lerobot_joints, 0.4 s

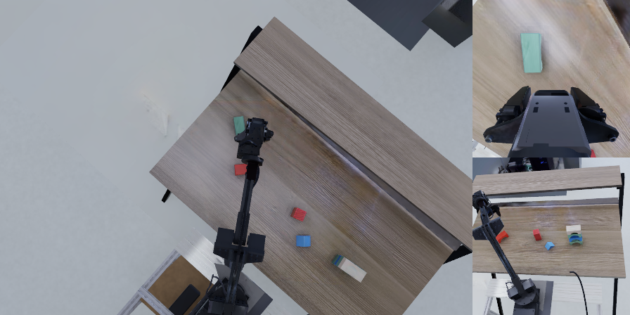R joints 29 38 -25 0 76 -17, 379 222 86, 3 1 -100, 73 -68 2, 55. Camera 219 148 1184, 8 7 -99, 63 -78 0
{"j1.pos": 29.4, "j2.pos": 37.7, "j3.pos": -25.1, "j4.pos": 0.2, "j5.pos": 76.5, "j6.pos": -17.4, "grip.pos": 98}

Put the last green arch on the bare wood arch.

{"j1.pos": 33.0, "j2.pos": 51.5, "j3.pos": -43.7, "j4.pos": 0.5, "j5.pos": 82.6, "j6.pos": -13.4, "grip.pos": 99}
